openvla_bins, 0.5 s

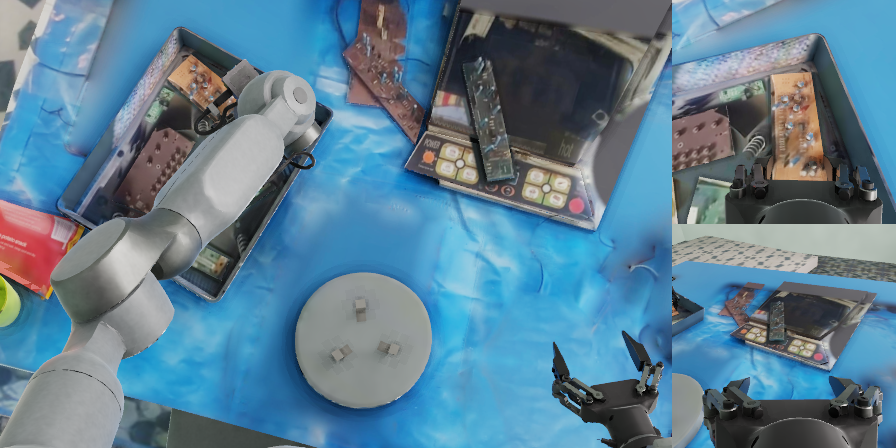R 320 147 1244, -15 -64 75, 99 -16 6, 89. L -157 -172 1517, -32 -11 94, 71 -68 16, 59. Camera 1451, 0 -23 -97

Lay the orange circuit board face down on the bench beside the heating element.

128 128 128 128 128 128 255 127 127 120 129 127 128 51
